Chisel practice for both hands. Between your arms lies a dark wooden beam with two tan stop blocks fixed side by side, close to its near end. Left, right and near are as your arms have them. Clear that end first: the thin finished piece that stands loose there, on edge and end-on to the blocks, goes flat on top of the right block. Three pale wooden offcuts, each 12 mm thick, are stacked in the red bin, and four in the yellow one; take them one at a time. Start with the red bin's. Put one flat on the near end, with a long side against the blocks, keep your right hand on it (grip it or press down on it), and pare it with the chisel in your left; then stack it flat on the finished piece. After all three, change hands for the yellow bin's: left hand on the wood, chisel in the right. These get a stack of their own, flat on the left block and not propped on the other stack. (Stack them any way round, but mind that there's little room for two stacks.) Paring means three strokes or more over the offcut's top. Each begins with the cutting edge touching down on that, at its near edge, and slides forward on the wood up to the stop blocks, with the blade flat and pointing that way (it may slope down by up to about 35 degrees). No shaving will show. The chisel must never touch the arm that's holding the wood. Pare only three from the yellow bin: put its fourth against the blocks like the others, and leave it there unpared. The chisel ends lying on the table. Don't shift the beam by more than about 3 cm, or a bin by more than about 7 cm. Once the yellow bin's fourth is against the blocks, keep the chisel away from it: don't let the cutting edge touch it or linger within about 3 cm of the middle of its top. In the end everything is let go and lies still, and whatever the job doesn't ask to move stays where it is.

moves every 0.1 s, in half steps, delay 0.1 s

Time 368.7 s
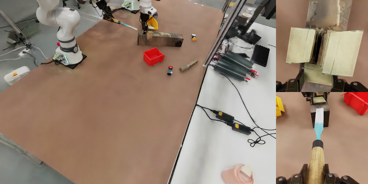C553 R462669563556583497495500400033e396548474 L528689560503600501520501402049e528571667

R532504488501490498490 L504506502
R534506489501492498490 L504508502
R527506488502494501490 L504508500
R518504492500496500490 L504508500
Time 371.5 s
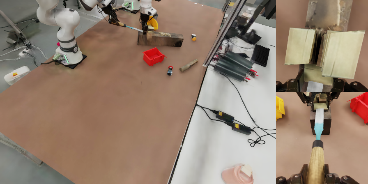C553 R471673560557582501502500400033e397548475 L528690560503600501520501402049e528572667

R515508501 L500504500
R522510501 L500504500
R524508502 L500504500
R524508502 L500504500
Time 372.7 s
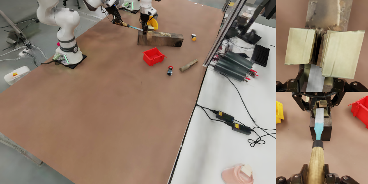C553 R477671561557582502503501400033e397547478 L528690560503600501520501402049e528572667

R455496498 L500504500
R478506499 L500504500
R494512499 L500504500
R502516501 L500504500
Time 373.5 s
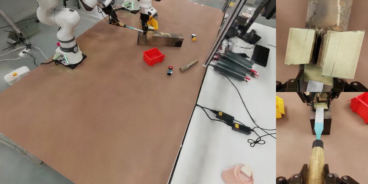C553 R472673561557582501502500400033e397547477 L528690560503600501520501402049e528572667

R522510501 L500504500
R524508502 L500504500
R524508502 L500504500
R521506503 L500504500
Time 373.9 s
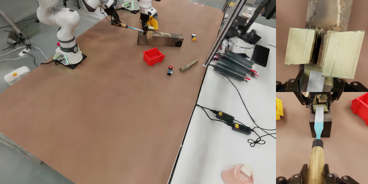C553 R477675561557582501502500400033e398547481 L528690560503600501520501402049e528572667

R520506502 L500504500
R513492500
R513478500 L500504500
R496470503 L500504500
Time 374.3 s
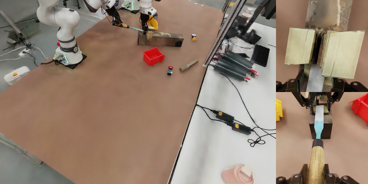C553 R479674561557582502502501400033e398547481 L528690560503600501520501402049e528572667

R478472502 L500504500
R458488502 L500504500
R455498498 L500504500
R478506499 L500504500
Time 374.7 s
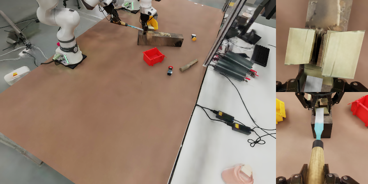C553 R472670561557582502503500400033e397548475 L528690560503600501520501402049e528572667

R494512499 L500504500
R502514501 L500504500
R501514503 L500504500
R508510502 L500504500
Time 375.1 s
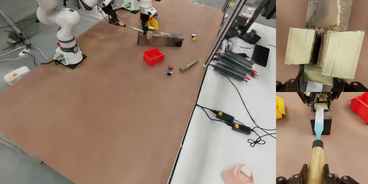C553 R471673561557582501502500400033e397547476 L528690560503600501520501402049e528572667

R515510501 L500504500
R521508503 L500504500
R521508503 L500504500
R513506500 L500504500
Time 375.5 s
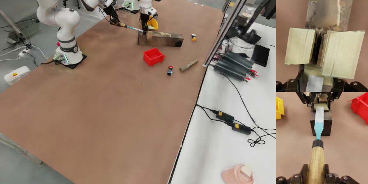C553 R475674561557582501502500400033e397547479 L528690560503600501520501402049e528572667

R512506500 L500504500
R513504500
R517506502 L500504500
R517506502 L500504500
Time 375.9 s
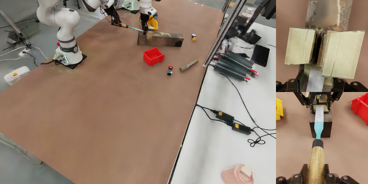C553 R477675561557582501502500400033e398547481 L528690560503600501520501402049e528572667

R515506501 L500504500
R513504500 L500504500
R508502502 L498504499
R508500502 L498504499
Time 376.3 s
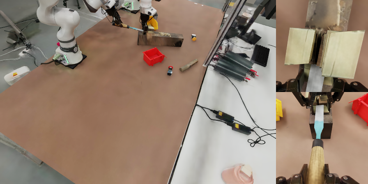C553 R478676561557582502502500400033e398547483 L528690560503600501520501402049e528572667

R508498502 L500504500
R508498502
R508498502 L498504499
R508498502 L498504499
R508498502 L500504500
R508498502 L500504500
R508498502
R508498502
R508498502 L498504499
R508498502 L498504499
R508498502 L498504499
R511486501
R513474500
R496466500
R478468499
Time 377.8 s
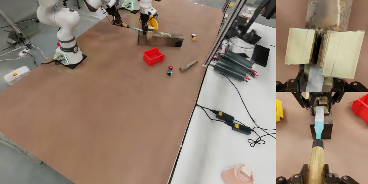C553 R479672561557582502502501400033e398547481 L528690560503600501520501402049e528572667

R455486507498506499490
R446498511499510502490
R439498524497512501490 L493492501500504500490
R432496524500514500490 L487482502500508500490
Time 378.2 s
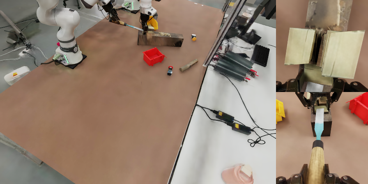C553 R469670564557582499497500400033e396547477 L528690560503600501519501402049e528571667

R428496522500516500490 L482472504500510500490
R451498514500510500490 L484474505
R457512515498512499490 L485472510502512501490
R454526522497516496490 L487470511502522501490
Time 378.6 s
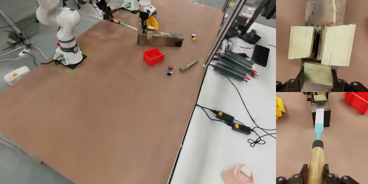C553 R459670568557582494488501401033e395547481 L526686560504600501512500401049e527569669

R439536533496516495490 L485462515500526500490
R465548531498514492490 L490468515500524500490
R495560518499512490490 L492480514499524502490
R506574515497510489490 L496486511501524503490
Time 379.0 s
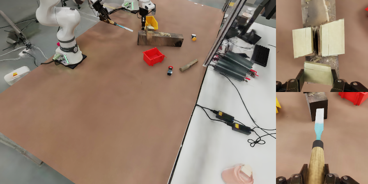C553 R451679573560579486478500402033e393547496 L526680562505600500493500400049e526566672

R499550515499506493490 L493488508499516502490
R499544518499508493490 L492488510500516500490
R502552513498510492490 L492492511500522500490
R502576517496510491490 L496492511499524502490
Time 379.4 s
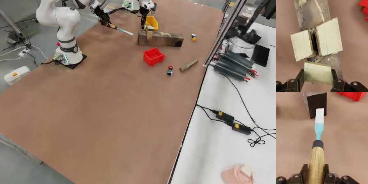C553 R452690576564575482472500404033e390550514 L526679563505600499478500402049e527565674

R497556519497506494490 L498492508499516502490
R499544515498506495490 L498494508499518502490
R501550510499508493490 L494494511500524500490
R500570512496510491490 L496494511500524500490
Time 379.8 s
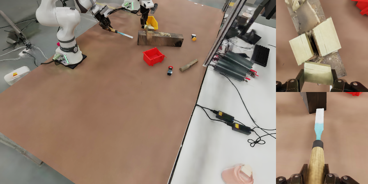C553 R452701579567571478468500405033e387557530 L527678564505600497463499407049e528564676

R497560510496506495490 L500492513500530500490
R499532506 L500492512499536502490
R500514496 L503492515497538501490
R499514493 L503492515497540501490
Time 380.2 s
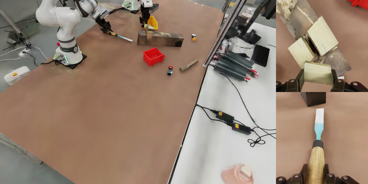C553 R452710581567569475465499406033e385564540 L529678566504600495438499422049e529562679

R497510496 L504494514497540501490
R498504499e485504506 L506494510499538502490
Re485502503 L514496508499538502490
R497502496 L515494506499538502490
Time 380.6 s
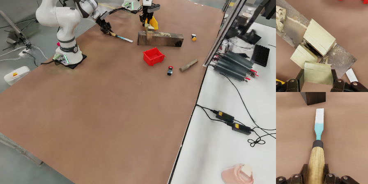C553 R452711581568569475466500406033e385564541 L532677567503600493420498440049e531561681

R497504494 L518496505499538502490
R501502494 L519498503499538502490
L508500502499522502490
L504498500499518502490
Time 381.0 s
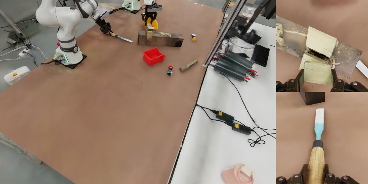C553 R452711580567569475465499406033e384565541 L537677568501600492408497460049e534561683

L504496500499524502490
Re486502501 L511496501501524503490
Re485502503 L506498501501514503490
L496504500501508503490
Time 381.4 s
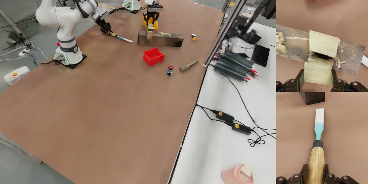C553 R452711580567569475465499406033e383565541 L540677568499600492403497474049e536562684

L494504499499510502490
L500508500499510502490
L497508501
L493506501
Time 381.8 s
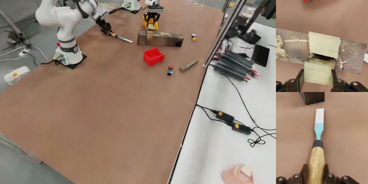C553 R452711580567569474465499406033e382565542 L541679568498600492402496480049e538563684

L490500501
L493498501
L493498501
L493498501
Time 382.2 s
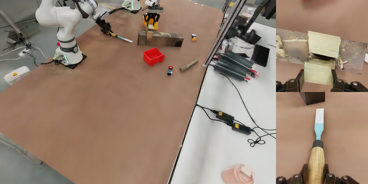C553 R452711580568569475465499406033e382565542 L541679568498600491402496480049e538563683

L493498501
L493498501
L494498499
hold
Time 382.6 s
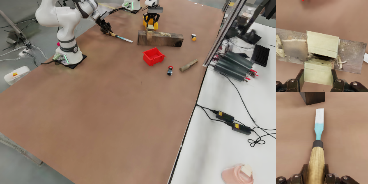C553 R452711580567569475465499406033e382565542 L540679568498600491402496480049e538563683

hold
hold
R500498500500500500529 L499498502500500500519
R500496500500500500529 L499496502500500500519
R500492500500500500529 L499490502500500500519
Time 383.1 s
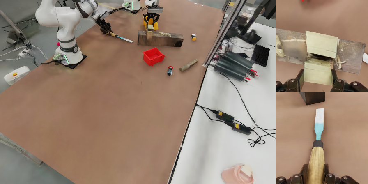C553 R452711580568569475465499406040e382564541 L540679568498600491402496480055e538563684

R498488499500500500521 L499488502501500498513
R496464498500500500512 L501474503
R496442498 L499464502
R499424497 L502468513502490501500
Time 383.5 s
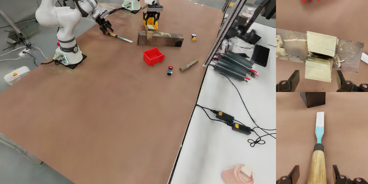C553 R452704581568569475465500406062e383561536 L540674568499600491402497480068e536561685

R500426496 L504482527502480501500
R499430497 L505494532500476500500
R496452498 L502496522498484499500
R497454496 L503504529498478499500
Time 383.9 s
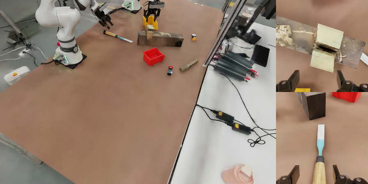C553 R452690581568569475465500406062e386554524 L541672573500600492406497466068e533557689

R500448496 L504516539500466500500
R498458499 L509522550500462500500
R497484496 L507518549498462499500
R499510497 L506516547499462497500
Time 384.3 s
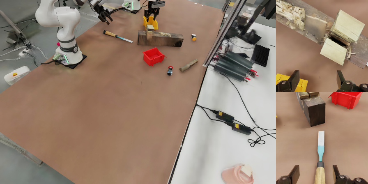C553 R452683580567569475465499406062e387551517 L542675582501600492419497442068e528554693

R501504503 L507518549499462497500
R501498503 L506518547500462500500
L508518548500462500500
L508516548501462498500
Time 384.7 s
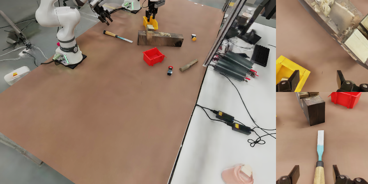C553 R451684580567569475465499406062e387551518 L544679593504600494438498421068e522551697

L506516547499462497500
L506516547498462499500
L506518547498462499500
L506518547500462500500
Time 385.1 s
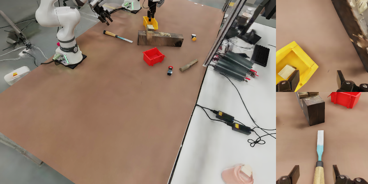C553 R452684580567569475465500406062e387551518 L546683604506600496467498406068e517549700

L506518547501462498500
L506518547501462498500
L506516547499462497500
L506516547498462499500
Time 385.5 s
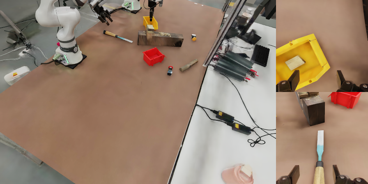C553 R452684580568569475465500406062e387551518 L547687614508600499496499400068e514547703

L508516548500462500500
L507516545500464500500
L507514538500468500500
L504510527498478499500
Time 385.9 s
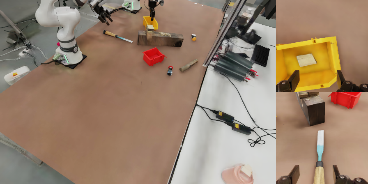C553 R452684580568569475465500406062e387551518 L548690623507600501519500402068e512547705

L504508523500482500500
L503506520500482500500
L503506520500484500500
L503504515498488499500
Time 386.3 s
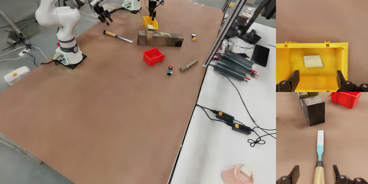C553 R452684580568569475465500406062e387551518 L549692628507600502533500405068e511546706

L502504513498490499500
L503502511500492500500
L502502508500492500500
L501502510500490500500
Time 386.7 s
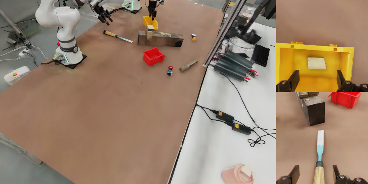C553 R452684580568569475465500406062e387551518 L549693630507600502538500407068e510546706

L502504513501492498500
L502500505
hold
hold
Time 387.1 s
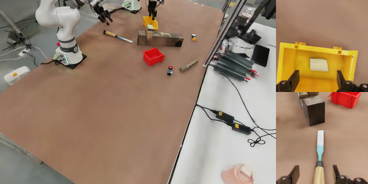C553 R452684580568569475465500406062e387551518 L549693631507600503541500409068e511546706

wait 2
L498510499
L497522501500498500500
L491552500499494502500
L491566500499494502500
